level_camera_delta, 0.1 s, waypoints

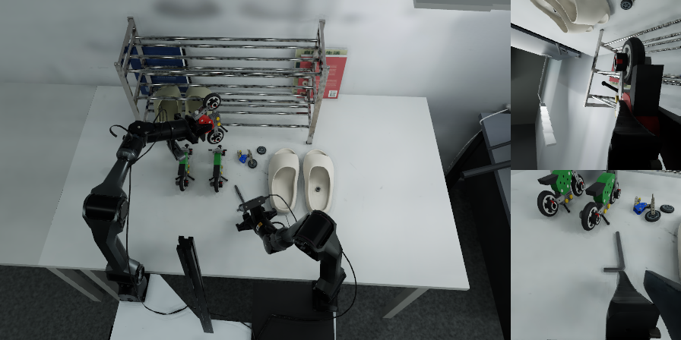R -38 1303 612, -35 56 75, 91 0 42, 26. L -169 1063 794, 84 35 42, -51 22 83, 23. Camera 1351, -1 86 51, 100 1 0

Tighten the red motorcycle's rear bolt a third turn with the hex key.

R498499501500500502499 L500500499500501499477
